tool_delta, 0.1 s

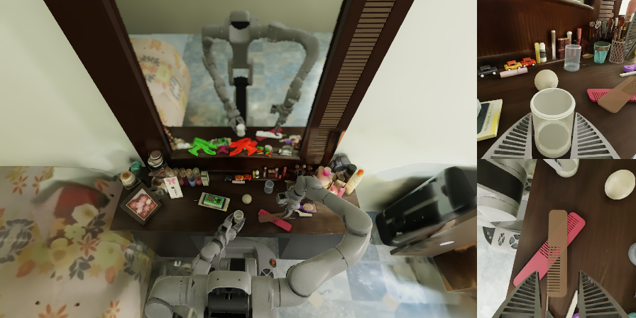R 231 1380 556, -22 98 -3, -16 0 99, 58. L -28 1429 537, 46 45 76, 85 0 -52, 60. Camera 1468, -2 83 56, 100 2 0

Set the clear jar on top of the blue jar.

R499496503501500500501 L512502500500500500486
